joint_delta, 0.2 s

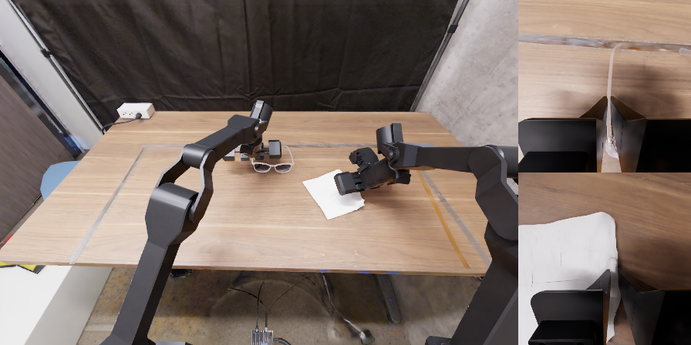R joints -5 117 77 -25 -10 -18, 465 -265 21, 43 13 -89, 27 -96 -2, 6. L joints -22 147 129 -43 -14 -21, 581 65 39, 54 5 -84, 6 -100 -2, 1. Camera 28 23 540, 69 2 -73, 2 -100 -1

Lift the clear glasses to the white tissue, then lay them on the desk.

R497502499503497494494 L501504503501501499499
